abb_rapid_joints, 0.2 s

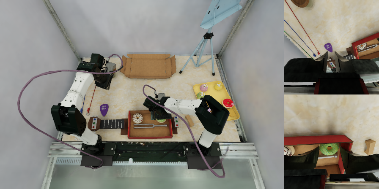R joints 56 98 58 -42 22 53, 198 -79 31, 36 -10 -93, 0 -99 11, 75. L joints -8 90 86 -65 6 15, 330 256 189, 34 -15 -93, -42 -91 0, 24. Camera -162 0 960, 50 4 -87, 1 -100 -4
T_ROB_R: MoveAbsJ [55.6,97.9,57.6,-42.1,22.4,52.6], vmax, fine, tool0;
T_ROB_R: g_MoveTo 74.5;
T_ROB_L: MoveAbsJ [-8.0,90.1,86.2,-65.0,6.0,15.5], vmax, fine, tool0;
T_ROB_L: g_MoveTo 23.9;

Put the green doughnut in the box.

T_ROB_R: MoveAbsJ [55.9,94.6,65.8,-54.1,21.8,52.9], vmax, fine, tool0;
T_ROB_R: g_MoveTo 75.2;
